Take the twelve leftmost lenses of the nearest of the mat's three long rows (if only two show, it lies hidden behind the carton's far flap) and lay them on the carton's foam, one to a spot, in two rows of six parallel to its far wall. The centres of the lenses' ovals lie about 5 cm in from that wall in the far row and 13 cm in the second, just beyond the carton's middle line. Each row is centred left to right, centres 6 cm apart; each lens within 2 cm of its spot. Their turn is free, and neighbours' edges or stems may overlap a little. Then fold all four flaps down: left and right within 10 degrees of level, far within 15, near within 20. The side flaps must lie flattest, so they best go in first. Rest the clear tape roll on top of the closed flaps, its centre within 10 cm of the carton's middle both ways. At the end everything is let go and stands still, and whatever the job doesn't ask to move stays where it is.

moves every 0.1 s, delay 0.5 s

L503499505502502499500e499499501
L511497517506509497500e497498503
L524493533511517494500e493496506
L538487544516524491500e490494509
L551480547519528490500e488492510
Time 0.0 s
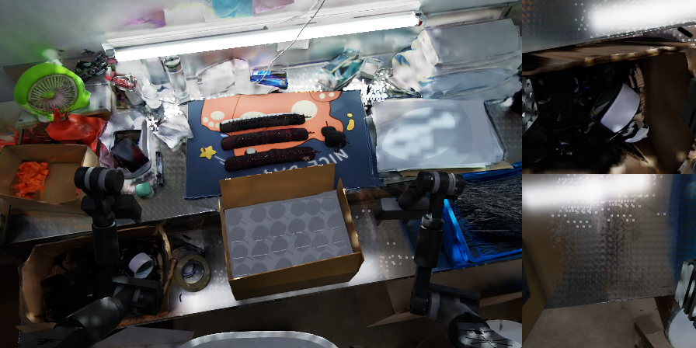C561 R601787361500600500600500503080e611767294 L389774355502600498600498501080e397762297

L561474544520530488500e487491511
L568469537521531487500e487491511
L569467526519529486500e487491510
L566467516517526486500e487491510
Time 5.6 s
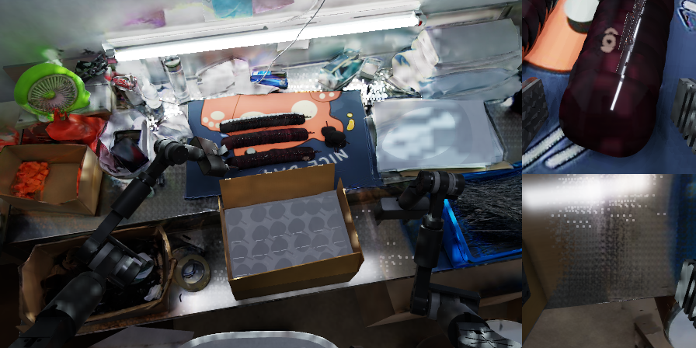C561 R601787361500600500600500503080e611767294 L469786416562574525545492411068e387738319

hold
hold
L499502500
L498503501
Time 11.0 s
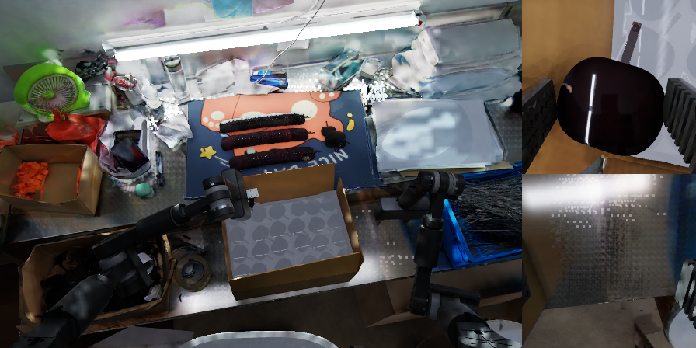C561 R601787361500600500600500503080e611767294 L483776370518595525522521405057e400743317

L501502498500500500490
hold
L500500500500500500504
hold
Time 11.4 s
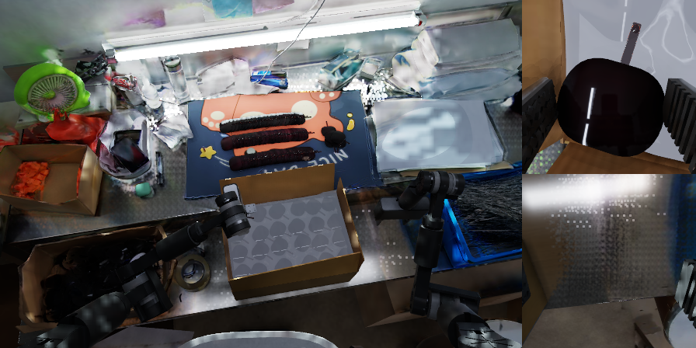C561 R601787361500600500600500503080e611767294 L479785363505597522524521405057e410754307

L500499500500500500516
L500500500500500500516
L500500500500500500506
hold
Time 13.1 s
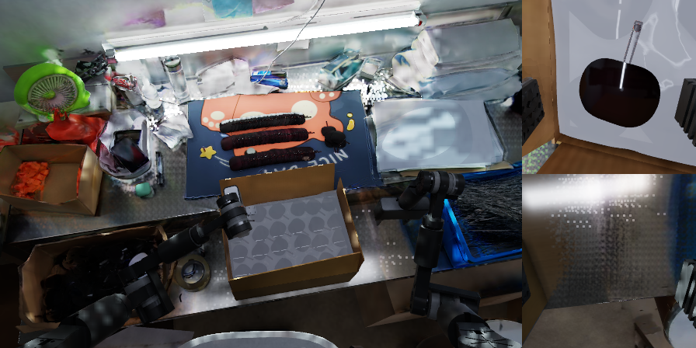C561 R601787361500600500600500503080e611767294 L481783363507597522523520405073e410751309

L513428509501506493500e479423535
L509430504501504493500e479423528
L505435500500502495500e481427520
L502445497499502496500e484436513
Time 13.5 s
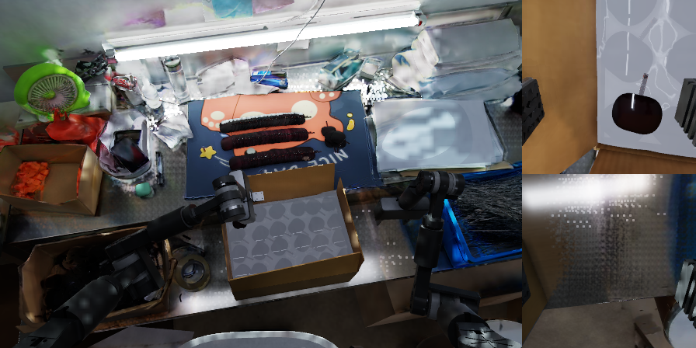C561 R601787361500600500600500503080e611767294 L490762369521595522516519403073e404732323

L501457497500501497500e488451507
L499474499500500498500e492471503
L499489500e497488501
L499497501
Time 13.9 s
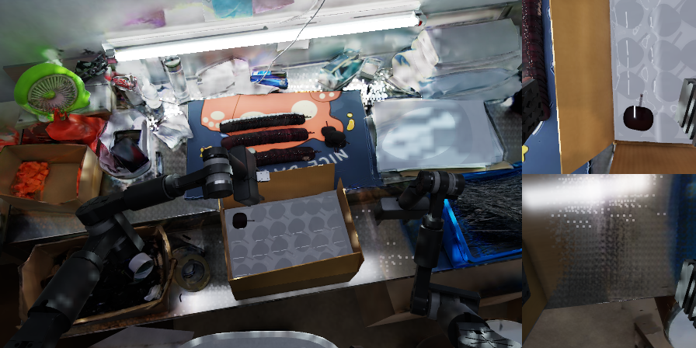C561 R601787361500600500600500503080e611767294 L495735369533593519511516402073e396705334

hold
hold
hold
L502503508499499498500e500506500
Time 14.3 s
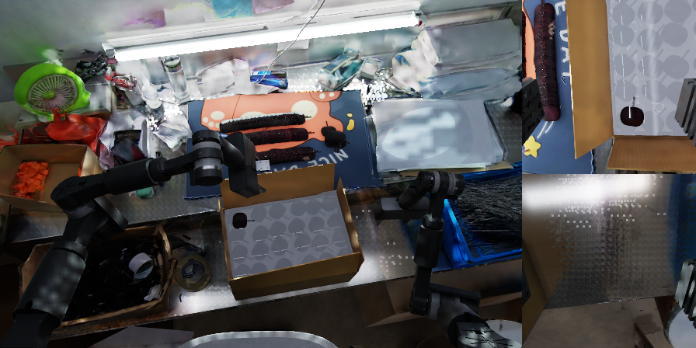C561 R601787361500600500600500503080e611767294 L495723368536592518510515402073e392690337

L506512529497497491500e498524498
L504529555494493484500e495548493
L493553575492489481500e494566487
L476580583492486481500e493575480
L458603576492483484500e493576473
L446616558492483489500e494570469
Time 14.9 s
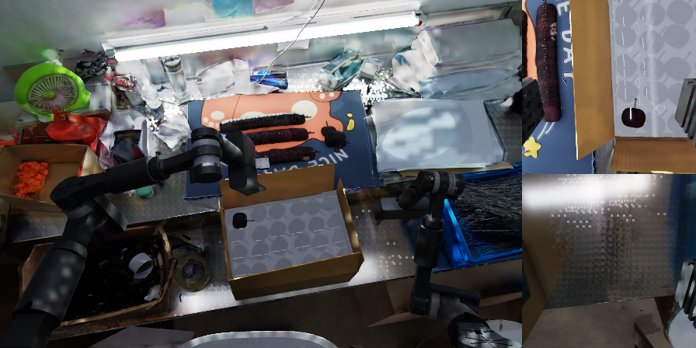C561 R601787361500600500600500503080e611767294 L497724374541589517513513402073e391696336

L448608534493486494500e495555471
L465574514495491497500e497535480
L486532503498496499500e499515491
L497507500
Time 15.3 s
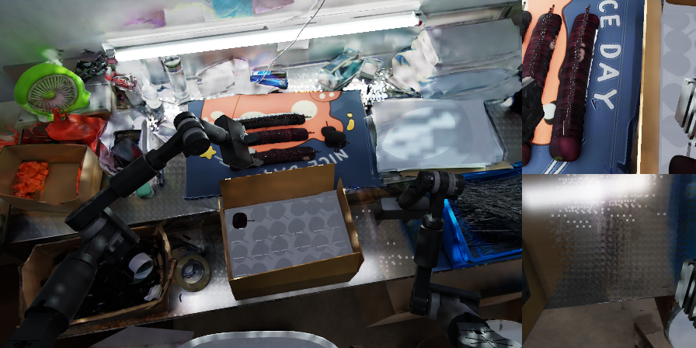C561 R601787361500600500600500503080e611767294 L487752407561577521532501405073e389719329

hold
hold
hold
L500501500500500500493
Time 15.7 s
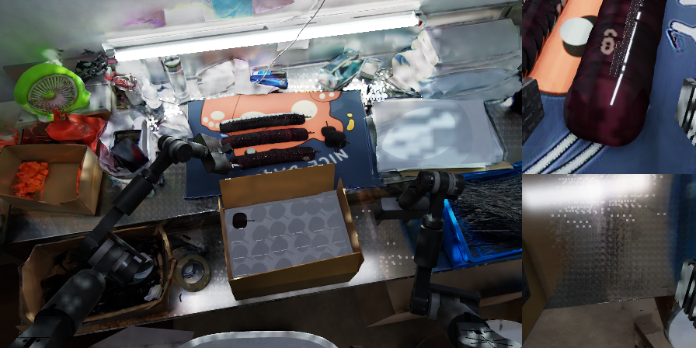C561 R601787361500600500600500503080e611767294 L472783416562575525545493411073e388736321

L501502500500500500493
L501503500
L500503500
L500503500
L501502501
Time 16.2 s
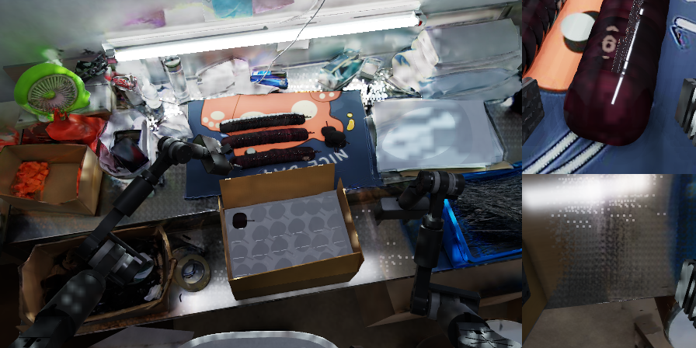C561 R601787361500600500600500503080e611767294 L472783416562574526545493411069e388736321

L501502501
L501503500
L501502500
L500502500
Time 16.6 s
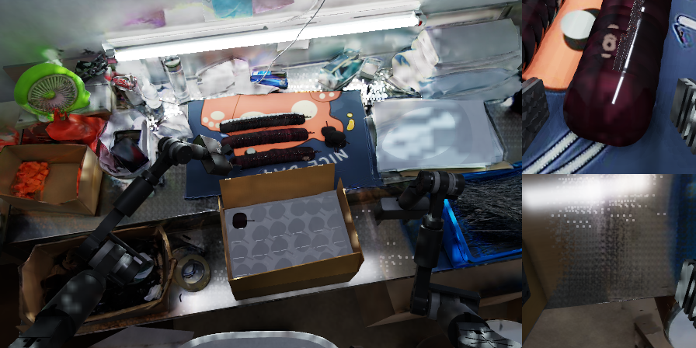C561 R601787361500600500600500503080e611767294 L472784416562574526545493411067e388737321

L500502500
L501502500
L501502500
hold
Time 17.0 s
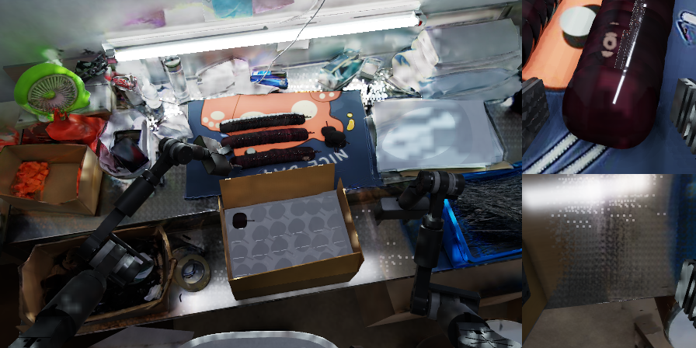C561 R601787361500600500600500503080e611767294 L472785416562574526545493411067e389737321

hold
hold
hold
L500502500
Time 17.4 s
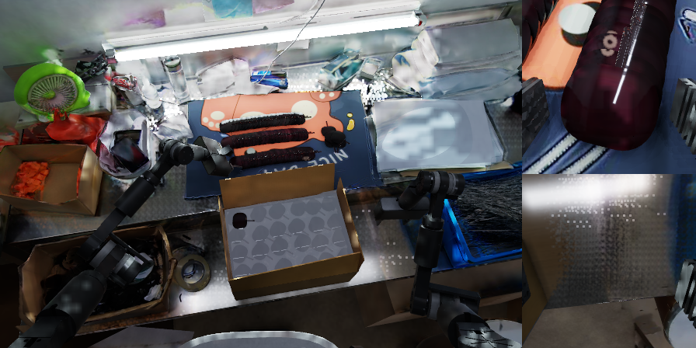C561 R601787361500600500600500503080e611767294 L472786417562574526545493411067e389737321

L501504500
L501504500
L500503500
L500503500
L500502500
L500502500
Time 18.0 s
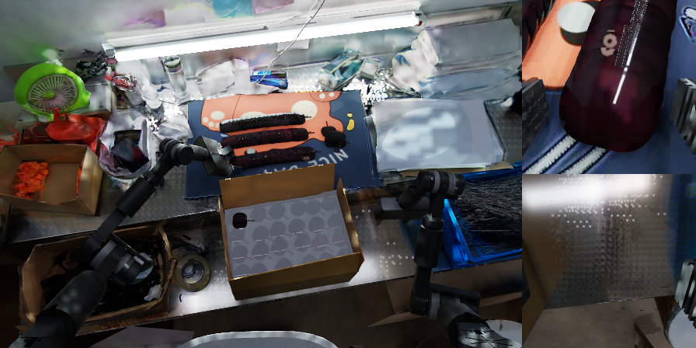C561 R601787361500600500600500503080e611767294 L472787417562574526545493411067e389737321

L500501500500500500495
hold
L500500500499500500486
L500500500499500500487
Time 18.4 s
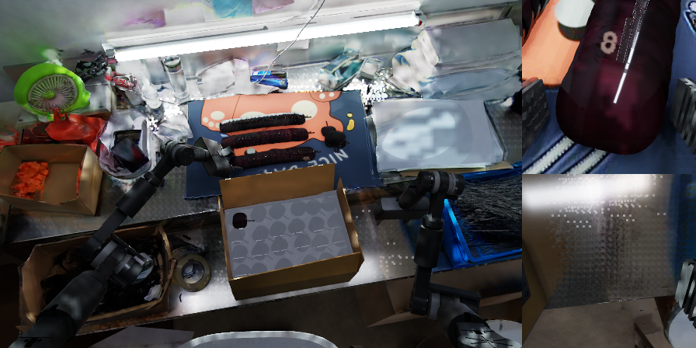C561 R601787361500600500600500503080e611767294 L472788417562574526545493411067e389737321

L500500500500500500493
L500500500500500500493
L500501500500500500493
L499495500
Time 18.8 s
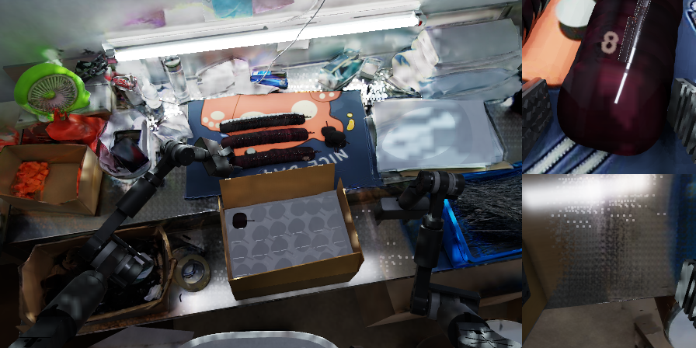C561 R601787361500600500600500503080e611767294 L472788417562574526545493411057e390737321

L498488499
L499491500
L499497501
hold
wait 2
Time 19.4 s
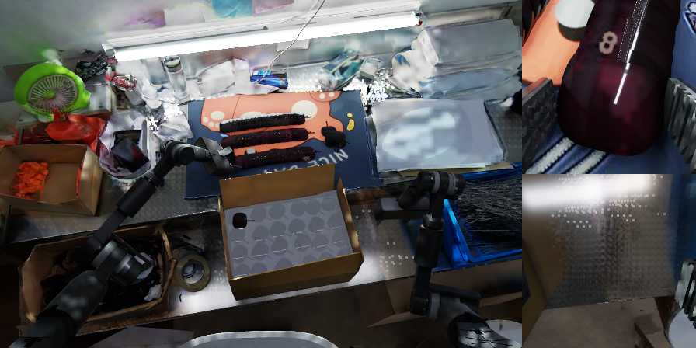C561 R601787361500600500600500503080e611767294 L472786416562574525545493411057e390737321

L503486497499501500490e498495503
L512451488498505499490e495481511
L520414473497509500504e491464519
L520395458497513503500e488451524
L512400447498514506490e488447522
L503420449499512508490e489453517
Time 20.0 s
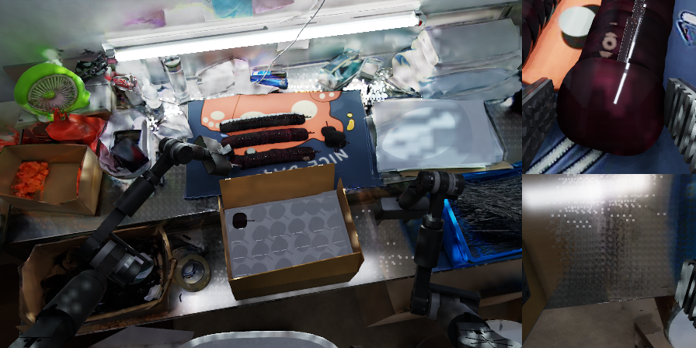C561 R601787361500600500600500503080e611767294 L472784416562575524545492411057e388733322

L498452466500508507504e493468510
L499480488501503503500e497486504
L500495498501501500490
hold
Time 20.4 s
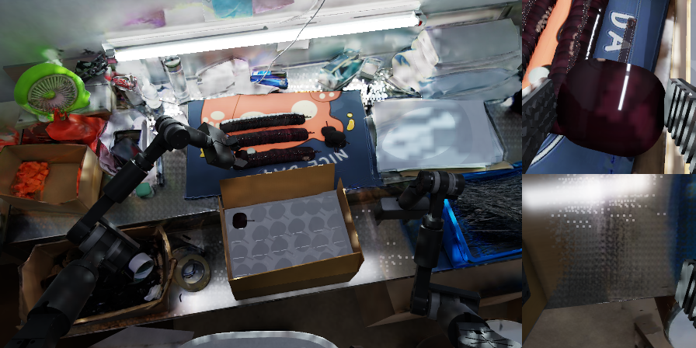C561 R601787361500600500600500503080e611767294 L481746398562578508530486406057e385721328

L500501500500500500504
hold
L500500500500500500490
L501516491498501503490e505509498
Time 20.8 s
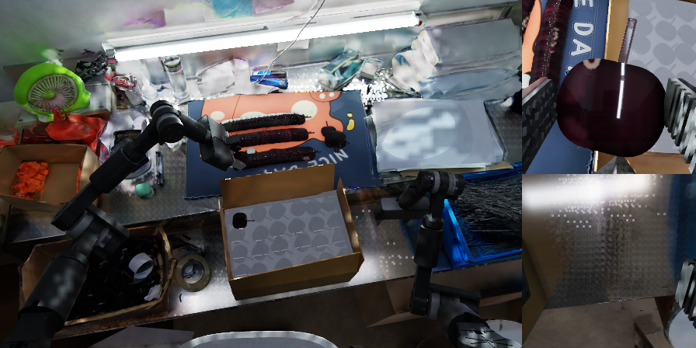C561 R601787361500600500600500503080e611767294 L481734390558581504524488404057e383711332

L503556466493505512504e519530492
L505594435487510520500e535554482
L505608412484513524490e546568471
L504597404485513523490e548568463
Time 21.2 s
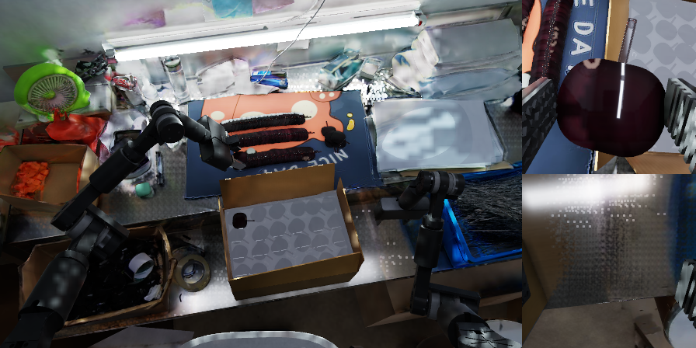C561 R601787361500600500600500503080e611767294 L480734389558581504524488404057e384713331

L504572414488512519504e542557462
L504542442492508511500e529535472
L505516475496503503490e512514488
L502503493
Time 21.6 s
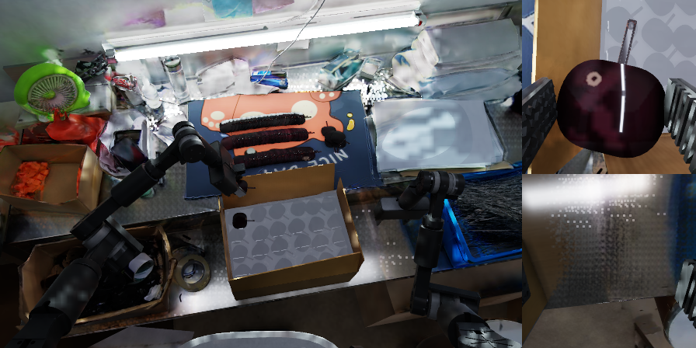C561 R601787361500600500600500503080e611767294 L480767367534593485517478404057e394727326

L500500499500500500504
hold
L501500500500500500490
hold
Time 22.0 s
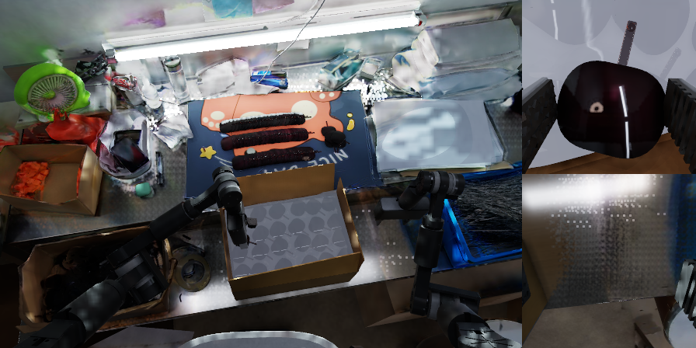C561 R601787361500600500600500503080e611767294 L481787343514595470511469406057e406744316

L500500500500500500516
L500500500500500500516
L500500500500500500507
hold
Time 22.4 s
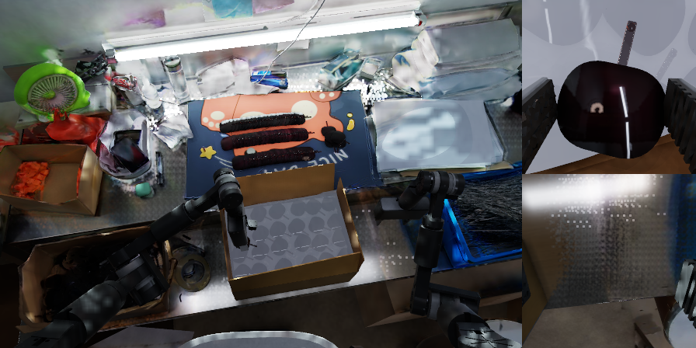C561 R601787361500600500600500503080e611767294 L482787343514594470511469406057e407745315

hold
hold
hold
hold
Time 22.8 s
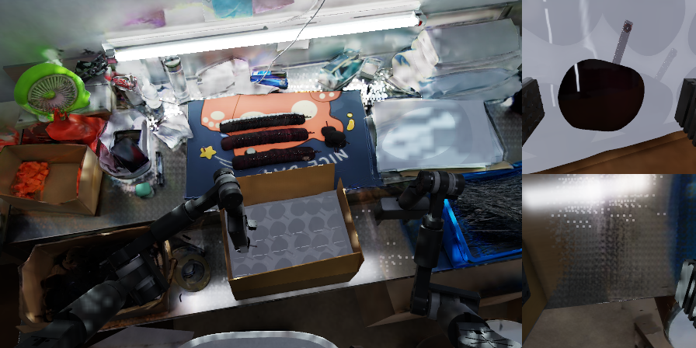C561 R601787361500600500600500503080e611767294 L482787343514594470511469406073e406744316

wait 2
L501490514501498497500e494492507
L503462548505491488500e478472522
L502422586509484478500e460448536
L495387606513480472500e451432539
L492424567509488484500e469456522
L489426553509490486500e474460515
L495429544507491485500e477465512
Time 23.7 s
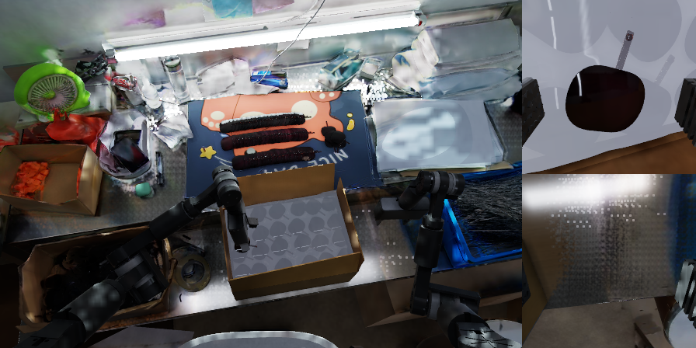C561 R601787361500600500600500503080e611767294 L483780350523593473513470406073e402738319

L492458527505495493500e486478507
L497491506
hold
hold
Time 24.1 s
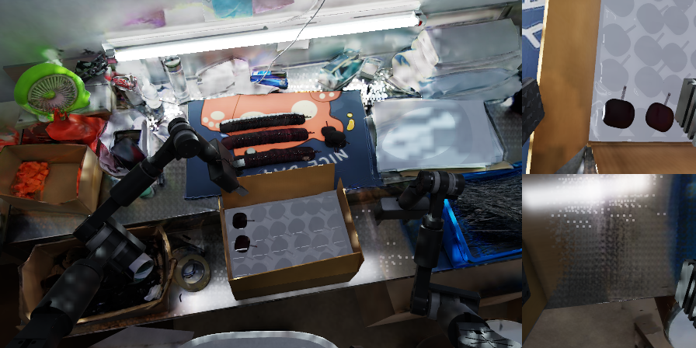C561 R601787361500600500600500503080e611767294 L482745381554584494524477406073e389721329

hold
L501505505500499499500e501503499
L504520518501497497500e502510497
L506541533503494495500e504518494
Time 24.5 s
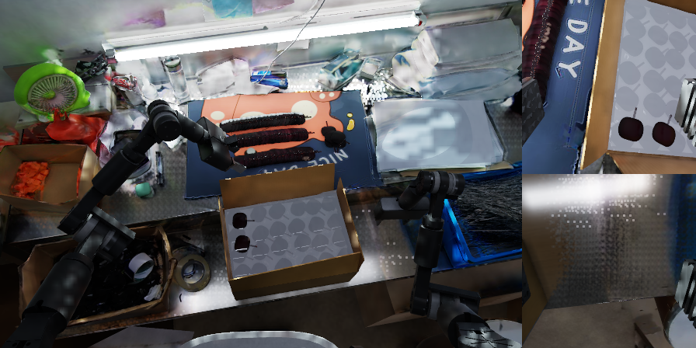C561 R601787361500600500600500503080e611767294 L480734388560580500528480406073e385715331

L503560543504492495500e505525491
L498574545505491497500e507528489
L493580541505491499500e507529488
L489577533505492500500e506527487
L488564523505494501500e504522489
L491542511503496501500e502514492
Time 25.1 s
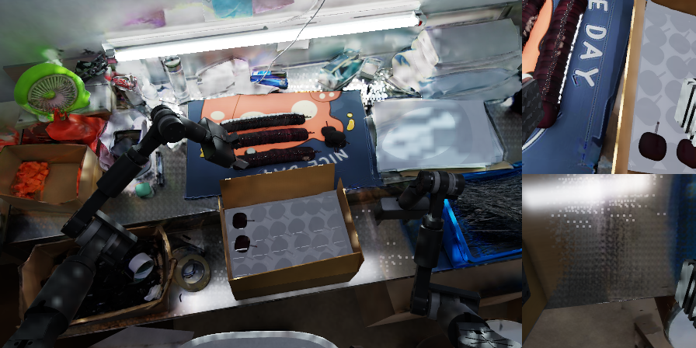C561 R601787361500600500600500503080e611767294 L481749401564576510534483407073e386721329

L496518502e501506497
L499504499
hold
hold
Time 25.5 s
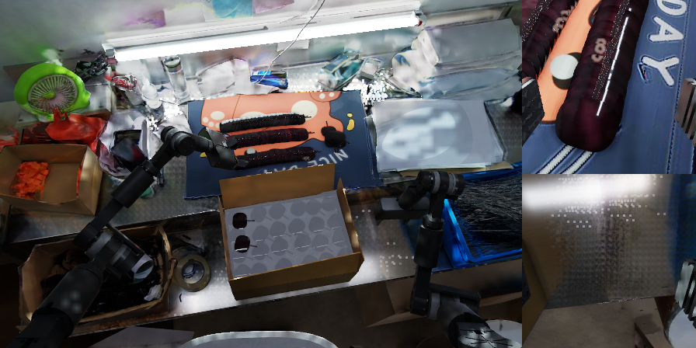C561 R601787361500600500600500503080e611767294 L476780417562574525545492411073e388730324

hold
L500501500500500500495
L499503500500500500495
L499503500
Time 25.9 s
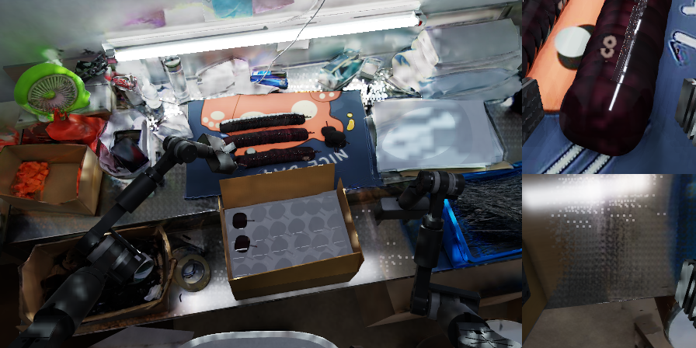C561 R601787361500600500600500503080e611767294 L476783417562574526545493411073e389733323

L499502501
L499502501
L499503500
L499503500
L499503500
L499502500
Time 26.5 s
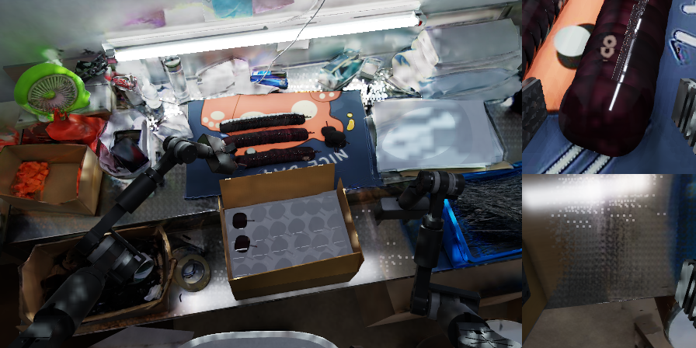C561 R601787361500600500600500503080e611767294 L476784417562574526545493411069e389733323

L499502500
L499502500
L499503500
L499503500
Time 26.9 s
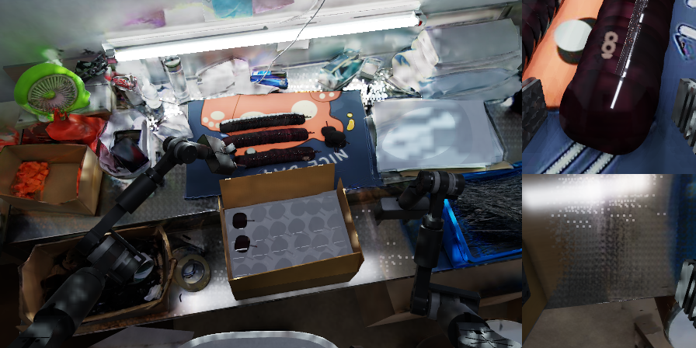C561 R601787361500600500600500503080e611767294 L475785417562574526545493411069e389733323

hold
hold
hold
hold
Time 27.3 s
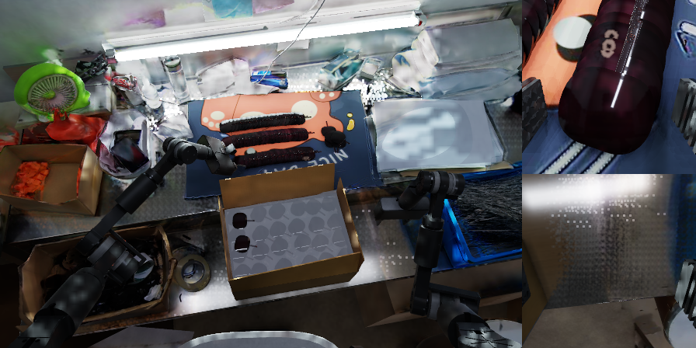C561 R601787361500600500600500503080e611767294 L475785417562574526545493411069e389733323

hold
L500502500
L499504500
L499504500
L500503500
L500503500
L500502500
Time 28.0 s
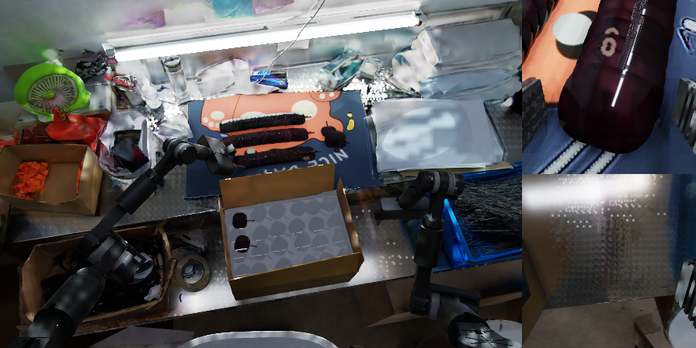C561 R601787361500600500600500503080e611767294 L475786417562574526545493411069e389734323

L500502500
L501501500500500500493
L501501500500500500494
L501500500500500500485
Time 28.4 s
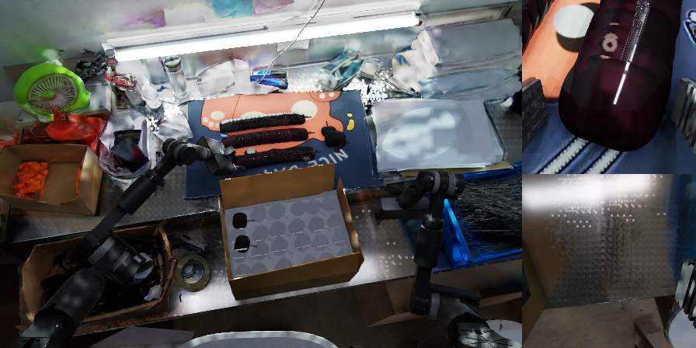C561 R601787361500600500600500503080e611767294 L474788417562574526545493411069e389734322

L500500500500500500486
L500500500500500500493
L500500500500500500493
L500500500500500500493
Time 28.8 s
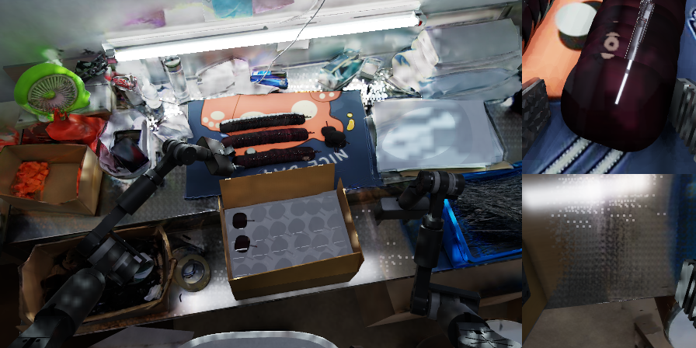C561 R601787361500600500600500503080e611767294 L474788418562574526546493411061e389734322

L499494499
L498488499
L499492500
L499497501
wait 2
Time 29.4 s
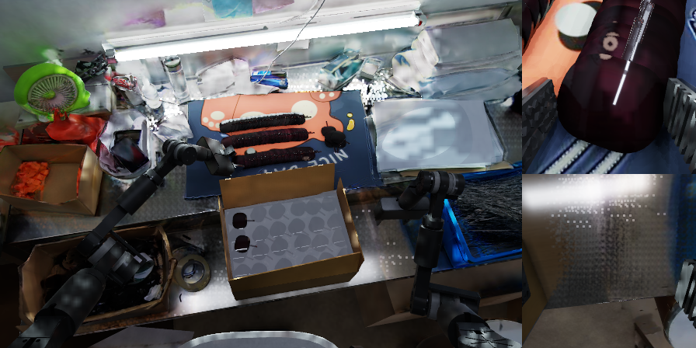C561 R601787361500600500600500503080e611767294 L474787417562574526546493411057e389734322

hold
L505490497499501500490e501495503
L519467489499503501490e502484509
L534437478499505502504e502470516
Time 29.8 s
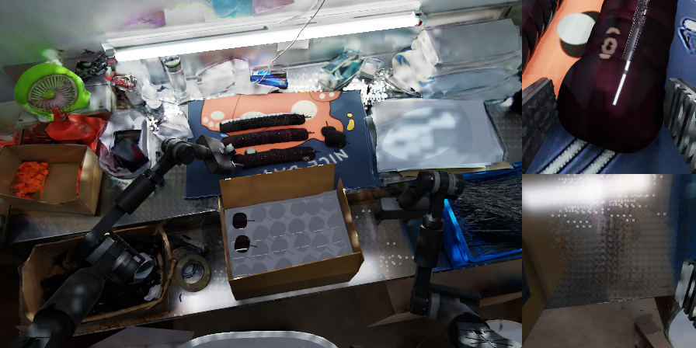C561 R601787361500600500600500503080e611767294 L474785417562574526545493411057e388732323

L542418462498507505500e504458521
L541414447499508508490e505449522
L533422436500508511490e504445520
L521437432500506514504e505445517
L509453437502504515500e505450512
L501468450503503513490e504460508
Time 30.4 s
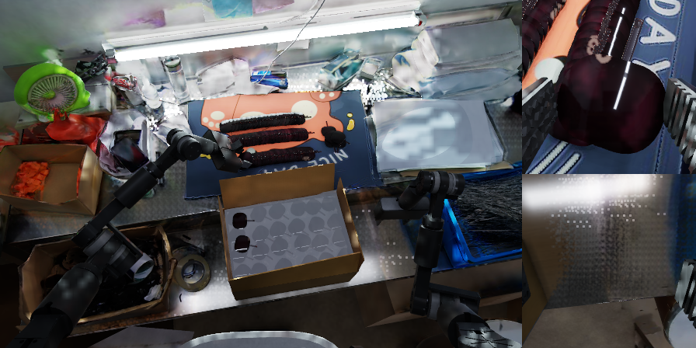C561 R601787361500600500600500503080e611767294 L486764408560577519541490409057e389723328

L498482470502502508490e502475504
L499492489501501503504e500490502
L500498498
L500500500500500500490
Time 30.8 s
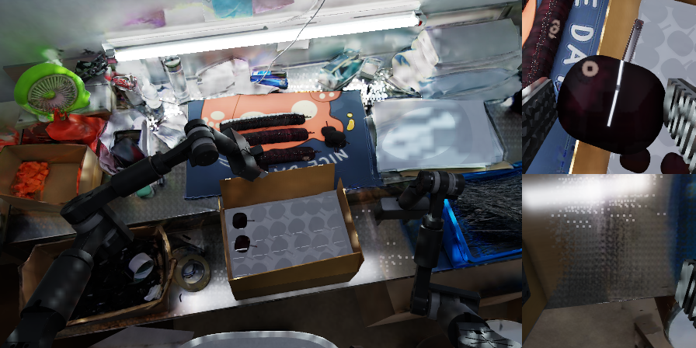C561 R601787361500600500600500503080e611767294 L496738380546588513536495407057e390704334

hold
L500500500500500500504
L500503500e501503500
L501510501501498501490e503511498
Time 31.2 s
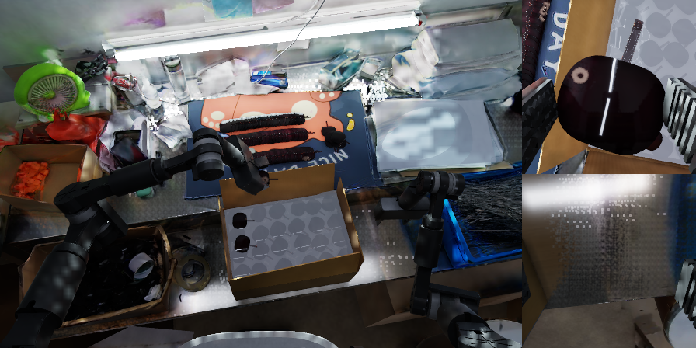C561 R601787361500600500600500503080e611767294 L496733373540591513534498406057e391696336

L502520503501496501490e508522496
L504530502501495501504e512534494
L504538502501492502500e515543490
L505543500501490502490e519549486
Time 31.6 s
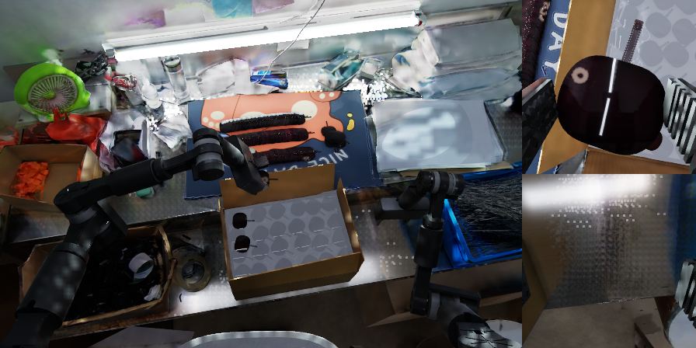C561 R601787361500600500600500503080e611767294 L496734373540591513534498406057e391698336

L506546497501489502490e520554481
L505548494501488501504e522557475
L504548492501486500500e522559470
L502547489500484500490e523557465
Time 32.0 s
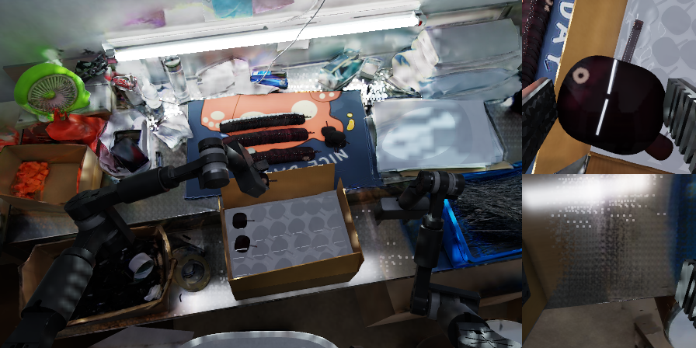C561 R601787361500600500600500503080e611767294 L496745375535591520543503410057e395709333

L500544486500484500490e523553462
L497540484500484500504e522548460
L495537483499484500500e521543459
L494533482499484500490e520537461
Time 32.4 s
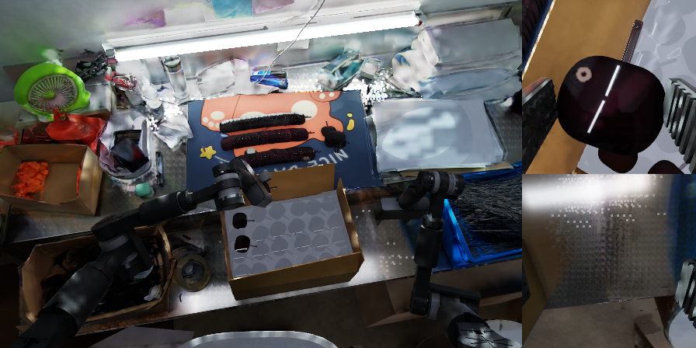C561 R601787361500600500600500503080e611767294 L497763376528591530559508420057e403730324

L494527482499486500490e517530464
L494521484499489500504e514523469
L495516487500491500500e510516477
L498510491500495500490e506509486
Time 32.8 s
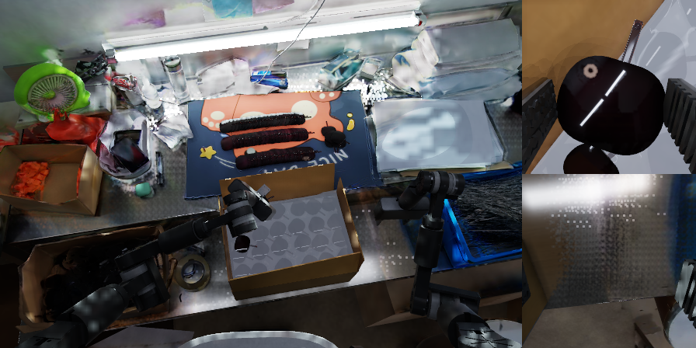C561 R601787361500600500600500503080e611767294 L495778372519591538577510437057e412750310

L499504496e503503494
L500501499499500500504
hold
L500500500500500500490
